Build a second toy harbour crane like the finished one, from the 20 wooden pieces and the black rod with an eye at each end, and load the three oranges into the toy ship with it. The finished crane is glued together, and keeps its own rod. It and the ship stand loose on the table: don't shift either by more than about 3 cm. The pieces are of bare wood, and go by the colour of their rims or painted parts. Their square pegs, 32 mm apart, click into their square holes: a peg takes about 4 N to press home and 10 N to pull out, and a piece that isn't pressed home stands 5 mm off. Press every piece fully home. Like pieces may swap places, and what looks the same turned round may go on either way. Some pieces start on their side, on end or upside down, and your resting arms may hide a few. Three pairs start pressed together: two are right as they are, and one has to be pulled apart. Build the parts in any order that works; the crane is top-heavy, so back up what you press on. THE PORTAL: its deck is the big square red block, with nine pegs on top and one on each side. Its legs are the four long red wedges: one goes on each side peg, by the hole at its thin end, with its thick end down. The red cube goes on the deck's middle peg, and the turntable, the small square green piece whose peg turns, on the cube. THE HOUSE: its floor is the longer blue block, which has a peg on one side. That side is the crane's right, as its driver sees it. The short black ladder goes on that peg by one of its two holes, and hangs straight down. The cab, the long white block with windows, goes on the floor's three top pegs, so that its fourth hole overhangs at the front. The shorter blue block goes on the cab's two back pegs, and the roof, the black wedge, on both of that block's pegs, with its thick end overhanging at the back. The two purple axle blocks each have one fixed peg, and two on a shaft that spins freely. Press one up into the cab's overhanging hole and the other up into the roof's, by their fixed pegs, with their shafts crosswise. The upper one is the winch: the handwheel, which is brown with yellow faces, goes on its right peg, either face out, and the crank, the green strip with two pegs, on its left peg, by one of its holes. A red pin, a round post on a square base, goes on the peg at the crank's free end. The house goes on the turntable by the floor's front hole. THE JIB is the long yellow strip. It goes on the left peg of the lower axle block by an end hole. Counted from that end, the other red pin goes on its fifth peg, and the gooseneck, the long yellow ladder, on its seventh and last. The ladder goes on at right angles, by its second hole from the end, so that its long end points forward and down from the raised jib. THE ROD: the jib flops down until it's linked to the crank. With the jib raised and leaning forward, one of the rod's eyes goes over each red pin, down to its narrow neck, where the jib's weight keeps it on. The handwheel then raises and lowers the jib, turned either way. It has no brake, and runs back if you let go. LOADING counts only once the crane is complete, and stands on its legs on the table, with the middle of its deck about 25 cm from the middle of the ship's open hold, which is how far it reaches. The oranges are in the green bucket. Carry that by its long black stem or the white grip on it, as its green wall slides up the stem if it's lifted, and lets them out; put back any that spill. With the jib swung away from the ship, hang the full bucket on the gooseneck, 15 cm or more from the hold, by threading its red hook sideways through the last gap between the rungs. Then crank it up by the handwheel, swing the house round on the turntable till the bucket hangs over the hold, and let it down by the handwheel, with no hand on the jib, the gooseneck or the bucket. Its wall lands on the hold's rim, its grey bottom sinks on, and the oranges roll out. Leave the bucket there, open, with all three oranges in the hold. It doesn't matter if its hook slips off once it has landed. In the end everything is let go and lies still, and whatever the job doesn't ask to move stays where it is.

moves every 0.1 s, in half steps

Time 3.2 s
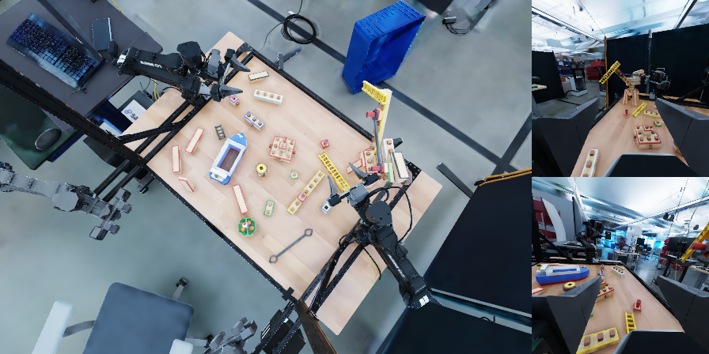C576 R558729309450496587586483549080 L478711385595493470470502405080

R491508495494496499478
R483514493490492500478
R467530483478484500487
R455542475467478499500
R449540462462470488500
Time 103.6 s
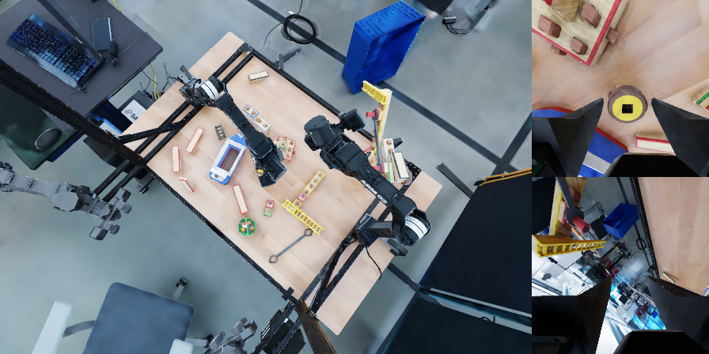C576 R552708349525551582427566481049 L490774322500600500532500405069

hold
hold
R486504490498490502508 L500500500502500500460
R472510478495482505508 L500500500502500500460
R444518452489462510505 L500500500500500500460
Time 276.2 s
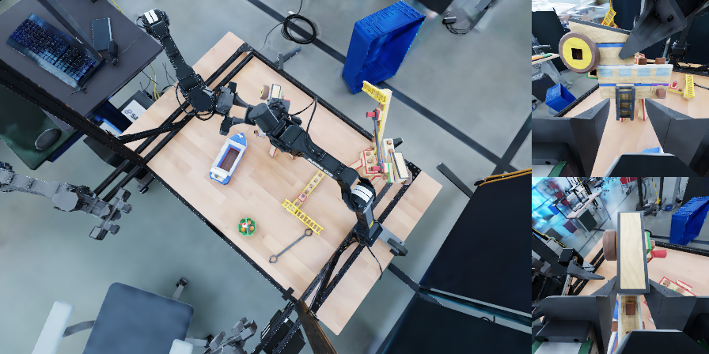C576 R498718360487561578594532491031 L480728362594533492488509401049

R502494498496482488490 L474488504
R508490497495464481490 L488494502
R513482494494450475490 L496498501
R516478489497440470490
R514476486499436472490
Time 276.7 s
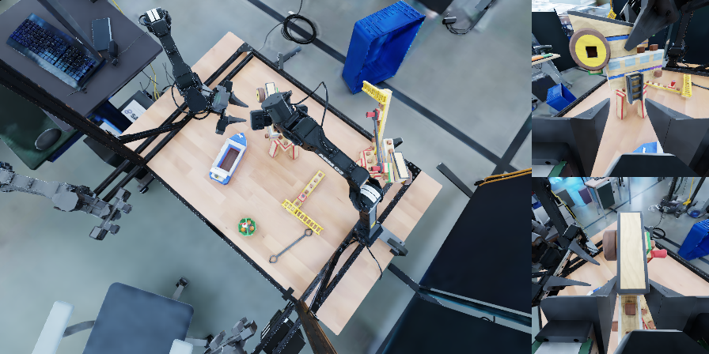C576 R500714359471568568595514527031 L477727362594533492488509401049

R515474481504438475490
R513472478507438479490
R512478484506454485490
R506486489505468491490
R503494493502486498490
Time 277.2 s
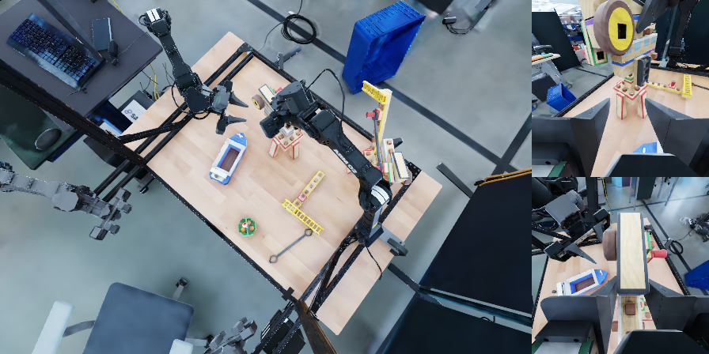C576 R503708355455570555578501562031 L477727362594533492488509401049

hold
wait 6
R505502505
R508502511
R518506521
R525508526502502500490
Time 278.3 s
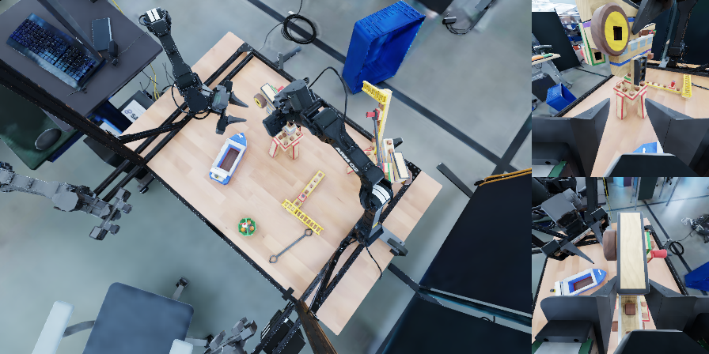C576 R505709358455570555578501563031 L477727362594533492488509401049

R522516525
R517520519
R510524511
R505528503
R504524501
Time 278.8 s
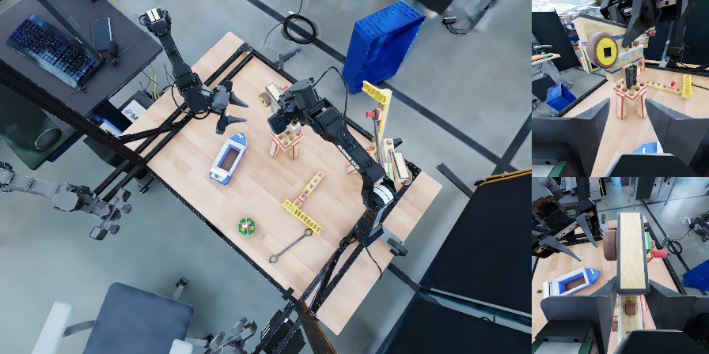C576 R509715361456570556579501562031 L477727362594533492488509401049

R504518499
R504512499
R504508499
R502508500
R500512500
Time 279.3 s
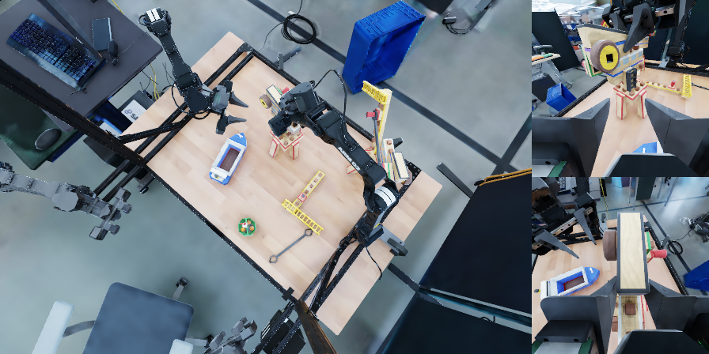C576 R509717361455569556578501562031 L477727362594533492488509401049

R500512500
R500512500
R500510500
R502508498
R502508498
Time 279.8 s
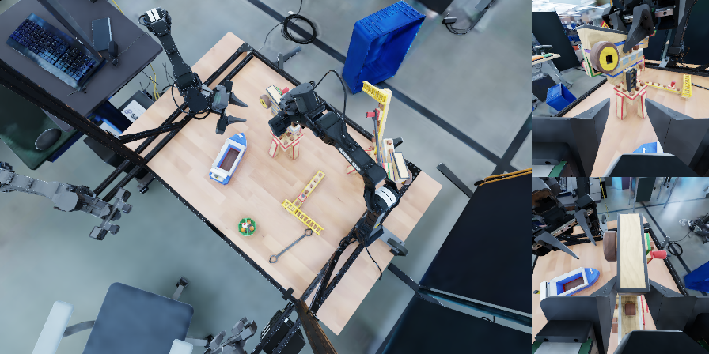C576 R509717361454568557578501562031 L477727362594533492488509401049

R502510500
R500506500
R500506500
R500504500
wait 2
R502502500
R502498500
R502498498
R500490498
R502492498
R502496498
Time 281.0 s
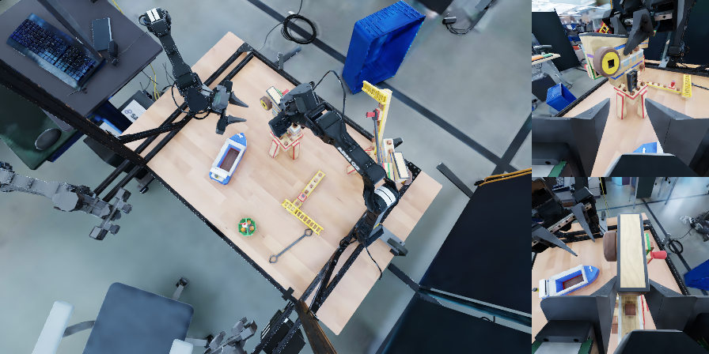C576 R509718361455570555578501562031 L477727362594533492488509401049

R502496498
R502496498
R500496500
R500496502
R498496502
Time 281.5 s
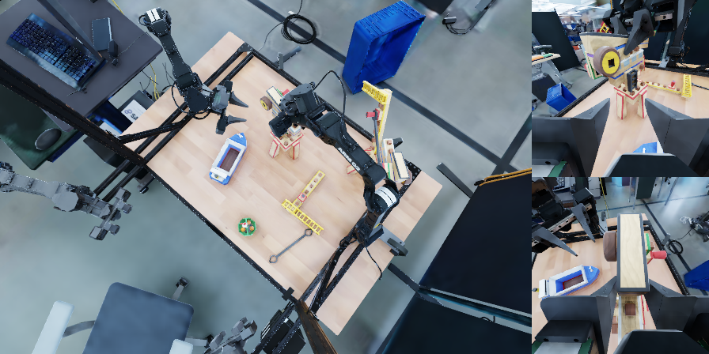C576 R510718360455570556578501562031 L477727362594533492488509401049

R496494503
R498496502
R496496499
R499498496
R501496496
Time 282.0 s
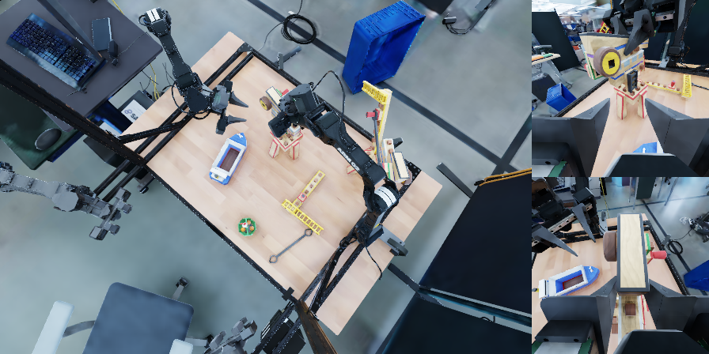C576 R509718360455570556578500562031 L477727362594533492488509401049

R504498497
R506500499
R505500505
R503498506
R497498507
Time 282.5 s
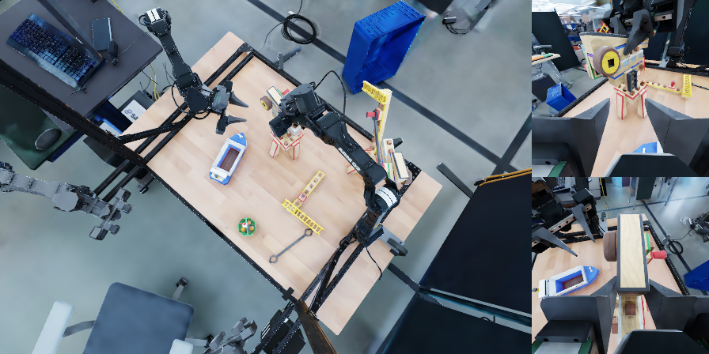C576 R510718361455570556578501562031 L477727362594533492488509401049

R494498503
R496496501
R498496498
R500498498
R504498497
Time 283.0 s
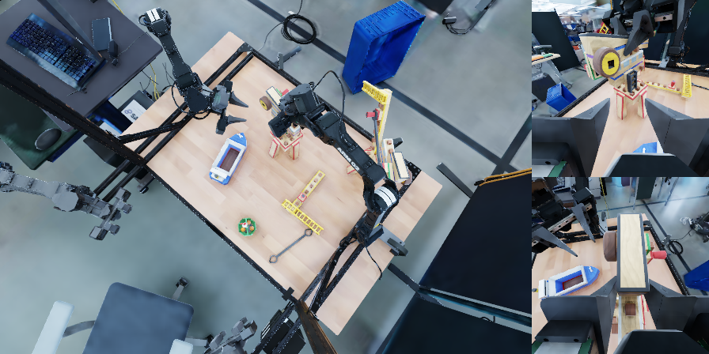C576 R509719361455570556578501562031 L477727362594533492488509401049

R504498499
hold
hold
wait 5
R500502498
R500506498
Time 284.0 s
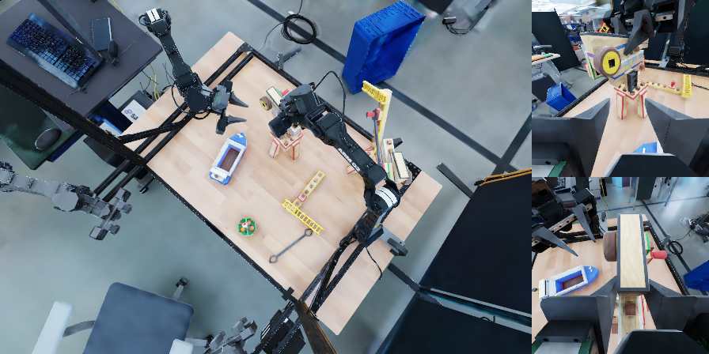C576 R509718360455569556578501562031 L477727362594533492488509401049

R502512500
R502516500
R502518500
R502516498
R500516498
